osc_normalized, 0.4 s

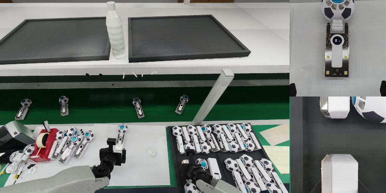R 313 -172 47, 41 3 -91, 5 -100 -1, 28. L 389 224 98, 70 -6 -71, -8 -100 0, 90. Base. Camera 160 59 862, 63 0 -78, 0 -100 0

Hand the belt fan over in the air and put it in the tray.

[0.001, 0.000, 0.002, 0.000, 0.002, 0.003, -0.33, 0.012, 0.008, -0.033, -0.001, 0.011, -0.016, -0.88, 0.000, 0.000, 0.000]
